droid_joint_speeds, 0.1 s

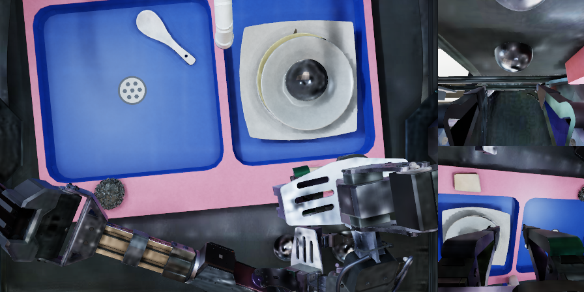R joints 8 -9 -3 0 89 -91, -52 -121 291, -4 20 -98, -17 96 20, 26. L joints -22 54 -40 39 31 -49, -212 -231 71, 2 -81 -59, 100 2 1, 63. Camera -2 0 859, -1 -1 -100, 0 -100 1

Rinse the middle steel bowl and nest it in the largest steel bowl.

[0.00, 0.00, 0.00, 0.00, 0.00, 0.00, 0.56, 0.00, -0.01, 0.02, 0.01, -0.01, -0.02, 0.00]
